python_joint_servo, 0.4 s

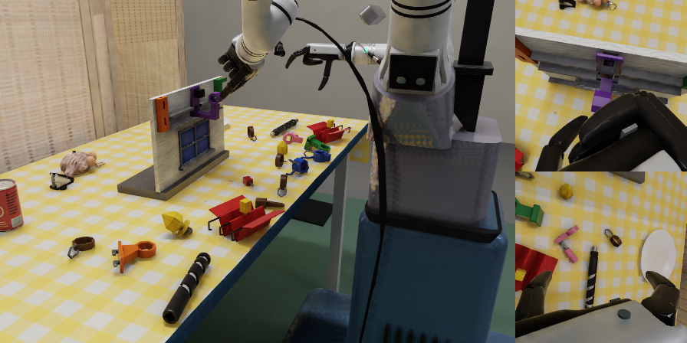R joints 6 -65 3 -93 -88 84 -3, 340 -392 188, 46 34 -82, 87 4 50, 104, tips -4 40 132, -5 160 141, -14 89 85, -32 88 81, -51 93 79. L joints -65 -73 -20 -116 39 37 109, 397 6 201, 49 12 -86, 21 -98 -2, 28, tips 13 70 134, 16 121 140, 20 86 84, 37 87 77, 56 94 73. Camera -49 878 391, 36 -86 -35, -92 -39 0
right.servo_j([0.105, -1.138, 0.056, -1.630, -1.528, 1.465, -0.050])
right.gripper.move(0.104)
right.move_thumb(-0.004, 0.040, 0.132)
right.move_index(-0.005, 0.160, 0.141)
right.move_middle(-0.014, 0.089, 0.085)
right.move_ring(-0.032, 0.088, 0.081)
right.move_little(-0.051, 0.093, 0.079)
left.servo_j([-1.135, -1.279, -0.350, -2.033, 0.678, 0.654, 1.894])
left.gripper.move(0.028)
left.move_thumb(0.013, 0.070, 0.134)
left.move_index(0.016, 0.121, 0.140)
left.move_middle(0.020, 0.086, 0.084)
left.move_ring(0.037, 0.087, 0.077)
left.move_little(0.056, 0.094, 0.073)

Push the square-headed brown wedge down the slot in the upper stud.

left.servo_j([-1.148, -1.260, -0.344, -2.062, 0.659, 0.664, 1.895])
left.gripper.move(0.034)
left.move_thumb(0.013, 0.071, 0.134)
